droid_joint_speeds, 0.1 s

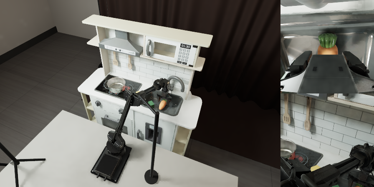R joints -21 30 -17 0 77 -15, 379 -148 -19, 0 0 -100, -10 -100 0, 49. Camera -436 -312 818, 68 27 -68, 37 -93 0

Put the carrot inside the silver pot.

[0.00, 0.07, 0.10, 0.00, -0.16, 0.00, 0.01]
